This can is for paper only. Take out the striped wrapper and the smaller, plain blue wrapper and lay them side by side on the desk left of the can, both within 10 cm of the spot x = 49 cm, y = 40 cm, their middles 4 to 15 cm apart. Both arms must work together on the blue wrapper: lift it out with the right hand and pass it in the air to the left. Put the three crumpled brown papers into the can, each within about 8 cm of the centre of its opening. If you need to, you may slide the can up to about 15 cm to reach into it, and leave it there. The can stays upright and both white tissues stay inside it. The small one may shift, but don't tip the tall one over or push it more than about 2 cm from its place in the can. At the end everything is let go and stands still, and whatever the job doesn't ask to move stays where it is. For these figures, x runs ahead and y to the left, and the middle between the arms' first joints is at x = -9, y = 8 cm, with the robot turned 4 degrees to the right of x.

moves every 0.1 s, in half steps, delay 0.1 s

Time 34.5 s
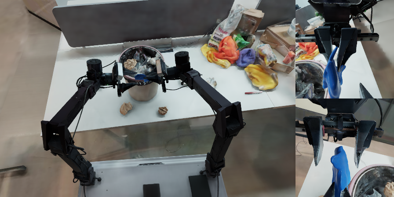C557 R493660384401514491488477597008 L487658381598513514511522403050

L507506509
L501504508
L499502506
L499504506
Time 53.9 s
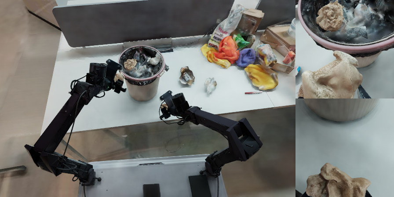C557 R523718376460574554581501558045 L462664384528565571589511455046

L510450525504506504490
L512446527508506505490
L521464538508508505490
L527480553507508507490
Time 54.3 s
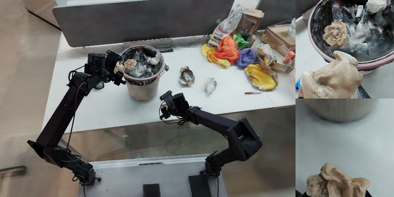C557 R523718376460574554581501558045 L463654390529563572587515453046

L535500563506508505490
L537508563508506505490
L538512566508506503490
L540510568510506503490
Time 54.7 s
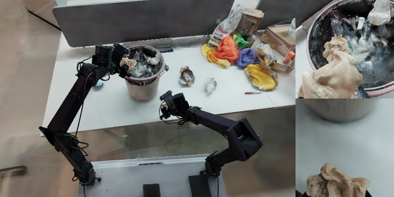C557 R523718376460574554581501558045 L470655403530562573584519449046

L538512568510504503490
L538512566510504503490
L536510565510504503490
L536510567512504503490
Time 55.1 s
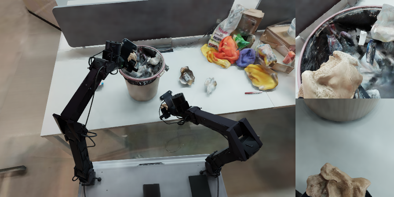C557 R523718376460574554581501558045 L477659414531560574583521448046

L534512567512504503490
L536512565510504505490
L533520559508504505490
L529532553504504504490
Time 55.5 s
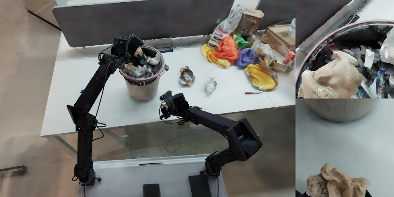C557 R523718376460574554581501558045 L483663426532556576581526447045

L523544540500502504460
L515548529498502504460
L512550521498502504460
L510548519498500502490
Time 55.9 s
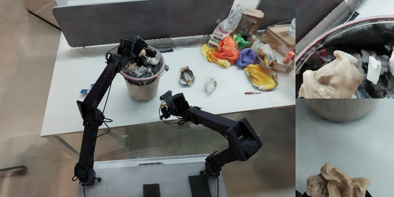C557 R523718376460574554581501558045 L487673433531559574579527445044

L505528512
L503510506
L502496502504500500519
L502494502504500500519
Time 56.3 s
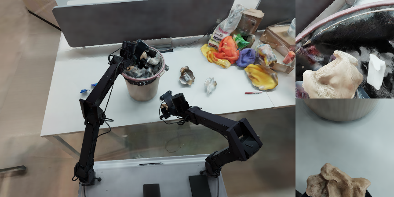C557 R523718376460574554581501558045 L488679435531560573579527445045

L500494502502500500516
L500488500
L500490500
hold
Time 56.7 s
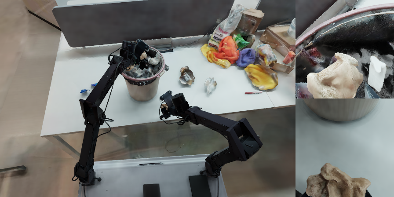C557 R523718376460574554581501558045 L488678435531560574579527445061

hold
R492472501500502502490
R486444503
R482422504499504506490
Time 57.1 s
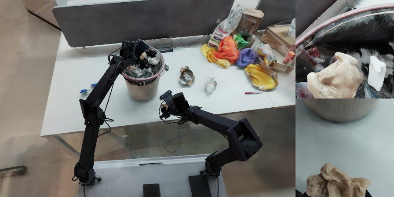C557 R522714376460574554581502558045 L488678435531560574579527445061

R482420502497506506490
R486426499496506504490
R492454497
R492452497498504502490 L497484492
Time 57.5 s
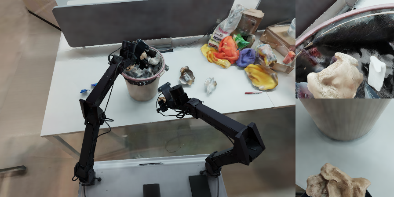C557 R518701378458572555582505557045 L488678435531560574579527445061

R490442497496504504490 L493470483
R484422503497506506490 L490458475
R490446499498504504490 L492458479
R486432499496506504490 L483448466504498498500
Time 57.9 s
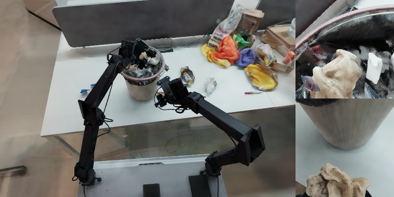C557 R515690378457571555583508555045 L487674433531560574579527445061

R480406500496506504490 L472442449502496496500
R478396502497506506490 L468446449503494494500
R484416499495506506490 L470458457505492494500
R488436497494506501490 L471480465503490494500
